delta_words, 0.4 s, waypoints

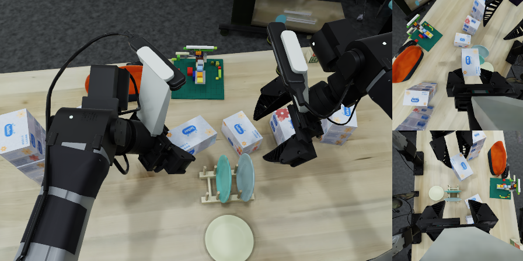R 131 543 295, -64 76 -9, -11 2 99, 85. L -35 563 286, 54 78 32, 60 -9 -79, 56. Camera 768, 0 87 49, 100 0 0

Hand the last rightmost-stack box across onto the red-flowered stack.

R up 3 away 2 tipaway 0 close 1 L right 62 up 34 away 2 tipaway 5 cw 30 tipright 2 close 14
